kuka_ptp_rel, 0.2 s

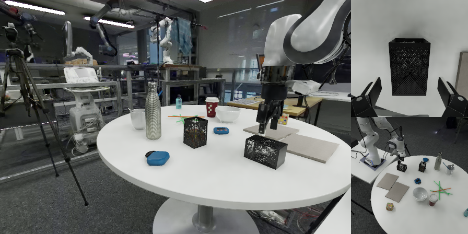R joints 5 -7 8 -161 4 155 2, 365 78 102, 0 0 -100, 14 -99 0, 87. Camera 71 625 300, 82 -51 -26, -53 -85 1

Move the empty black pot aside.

PTP_REL {A1 -0.19, A2 2.18, A3 0.10, A4 -0.03, A5 -0.49, A6 2.24, A7 0.32}
